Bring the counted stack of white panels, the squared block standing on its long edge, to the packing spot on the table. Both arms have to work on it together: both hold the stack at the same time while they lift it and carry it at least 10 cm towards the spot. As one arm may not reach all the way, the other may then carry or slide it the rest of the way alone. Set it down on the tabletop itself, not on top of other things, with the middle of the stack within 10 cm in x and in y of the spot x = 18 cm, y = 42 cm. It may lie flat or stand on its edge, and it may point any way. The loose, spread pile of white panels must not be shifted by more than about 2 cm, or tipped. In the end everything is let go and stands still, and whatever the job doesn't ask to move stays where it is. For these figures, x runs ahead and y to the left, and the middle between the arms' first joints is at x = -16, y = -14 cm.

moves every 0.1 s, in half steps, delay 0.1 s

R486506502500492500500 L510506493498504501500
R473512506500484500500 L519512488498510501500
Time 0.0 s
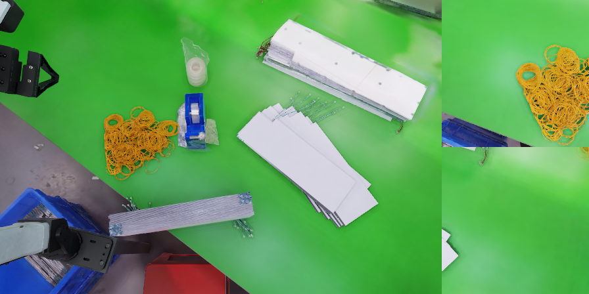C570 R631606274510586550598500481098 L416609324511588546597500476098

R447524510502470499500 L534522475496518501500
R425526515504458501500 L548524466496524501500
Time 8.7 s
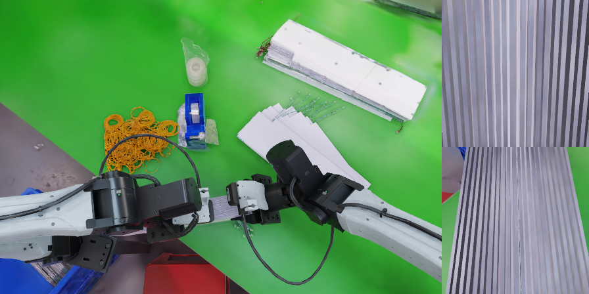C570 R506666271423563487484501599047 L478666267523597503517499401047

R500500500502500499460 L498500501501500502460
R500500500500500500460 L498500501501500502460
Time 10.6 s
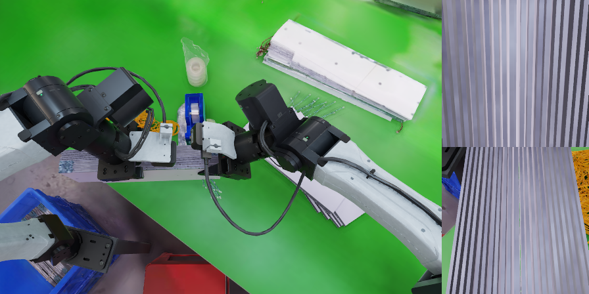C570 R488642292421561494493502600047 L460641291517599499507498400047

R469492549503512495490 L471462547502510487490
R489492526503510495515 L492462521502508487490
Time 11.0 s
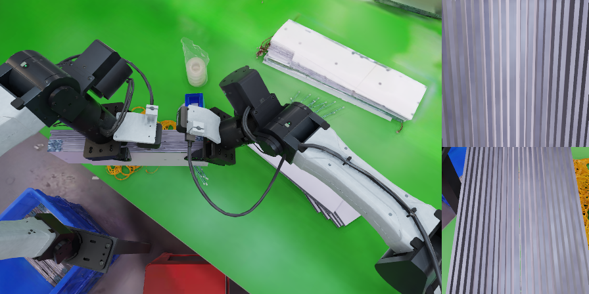C570 R483642299421561496497502600054 L454641299516599499503498400047

R504488505503504497500 L514462498503502484490
R502488506506504498500 L517462501505502482490
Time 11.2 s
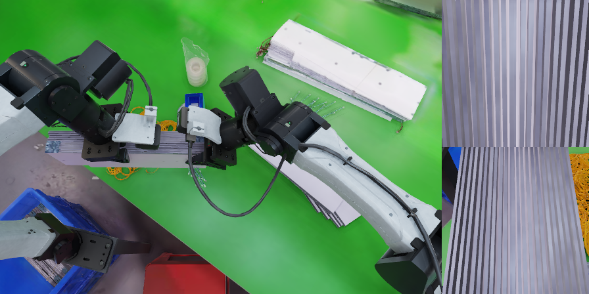C570 R483642299422562496497502600061 L453641298516599497504497400047

R502492506505504496500 L517462501505502482490
R521468506504502499538 L517466501505502484490
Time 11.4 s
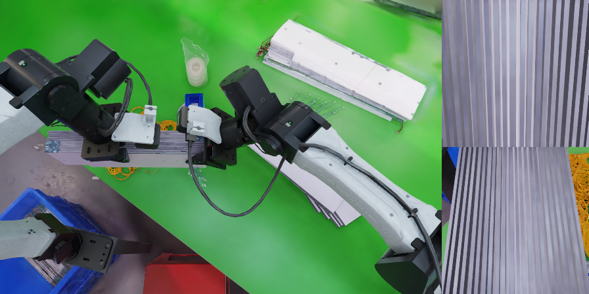C570 R483643299422563497498502600061 L453640299517599498504497400047

R539444503502502499538 L512474498505502488490
R553426502503500501521 L507482496503502491490
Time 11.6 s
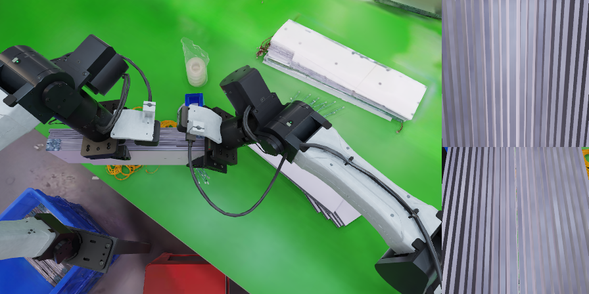C570 R484642299423564497499502600087 L455638299520598498503498400047

R551422501 L503488497
R551406501508502506500 L502494499
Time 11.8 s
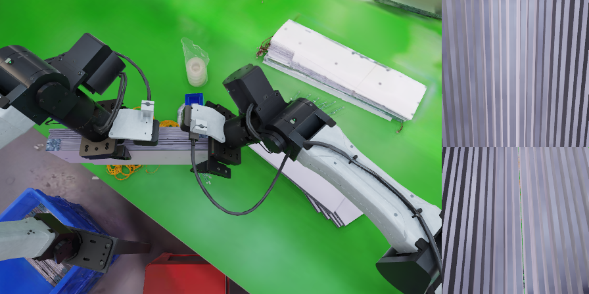C570 R487642300425566497500504600098 L455636298522597499503498400047

R545402496509502508500
R539406492509502508500
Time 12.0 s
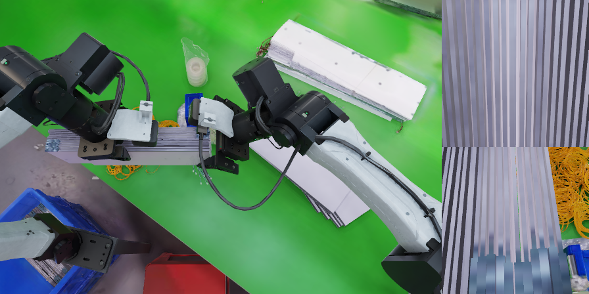C570 R490638301425566498501504600098 L455636298523597499502498400047

R535420491507502508500
R532436494506502506500
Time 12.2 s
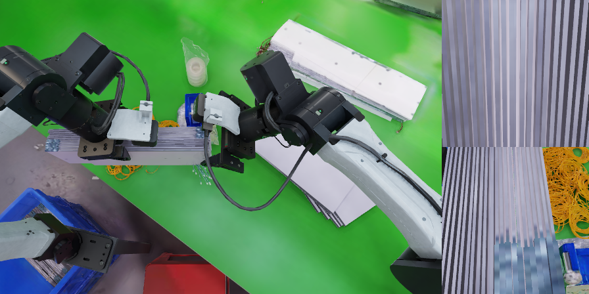C570 R492633300424565500502503600098 L455636298523597499502498400047

R528446496504502505500
R527456494
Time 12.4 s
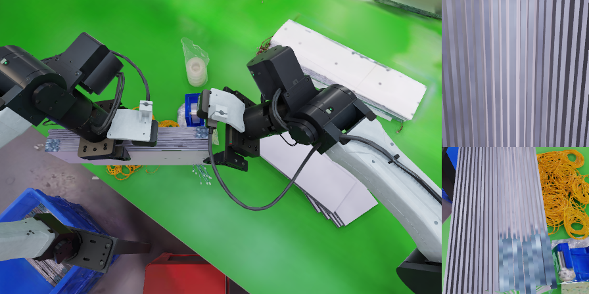C570 R494630300423564501503502600098 L455636298523597499502498400047

R525460494501502504500
R525454494504504505500
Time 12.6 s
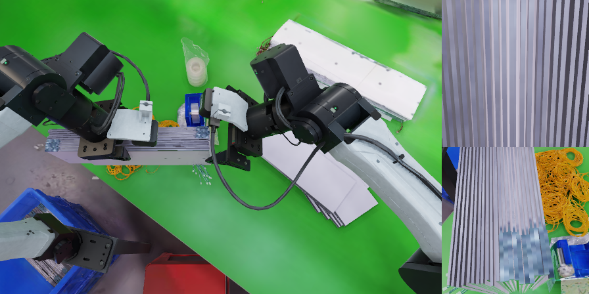C570 R495630300424565501503502600098 L455636298523597499502498400047

R525448494504504505500
R521450493506502505500
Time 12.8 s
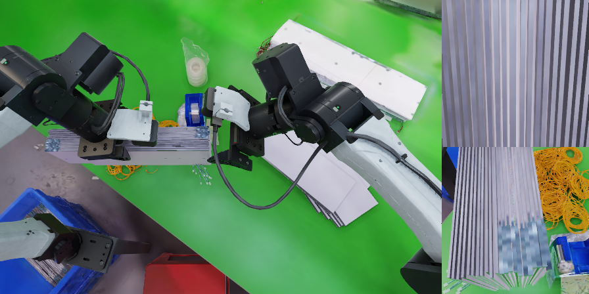C570 R496629300424565501504503600098 L455636298523597499502498400047

R518456497506502505500
R514462498504502505500
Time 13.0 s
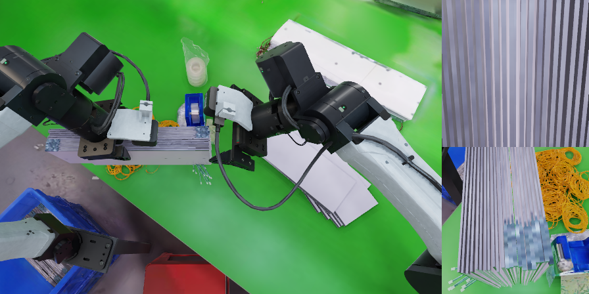C570 R497628300424565502504503600098 L455636298523597499502498400047

R515462500506502505500
R515460500506502505500
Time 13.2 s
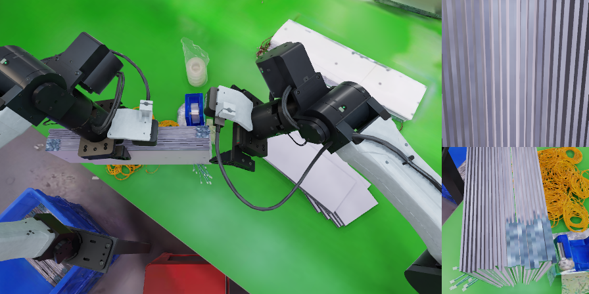C570 R497628300424565501504503600098 L455636298524597499502499400047

R513460500506502505500
R510462499506502506500
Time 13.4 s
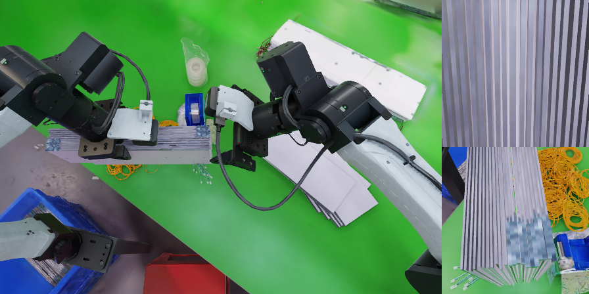C570 R497627300424565502505503600098 L455636298524597499502499400047

R506470500506502505500
R502484499
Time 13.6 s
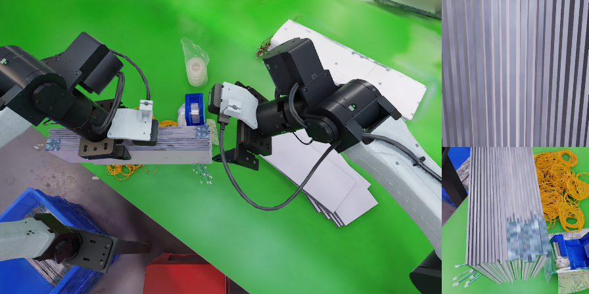C570 R498624300423564503505501600098 L455636298524597499502499400047

R498504501
R497516503
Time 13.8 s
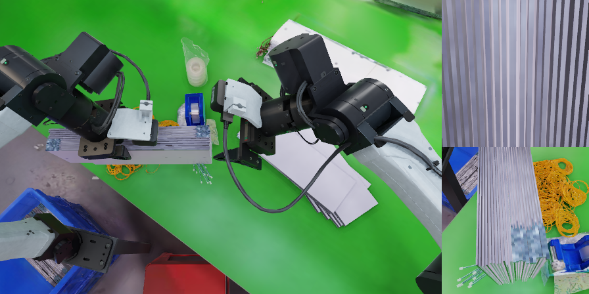C570 R499621299422563504505499600098 L455636298524597499502499400047

R497518503
R497516503
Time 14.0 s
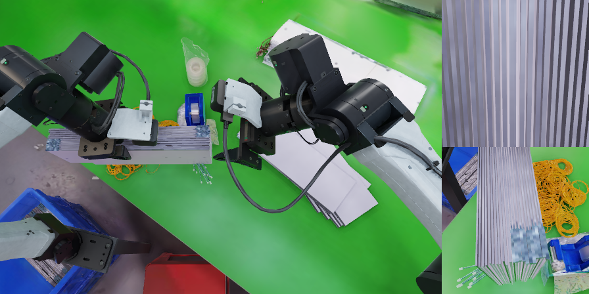C570 R499621299422563504505500600098 L455636298524597499502499400047

R497514503
R497510503
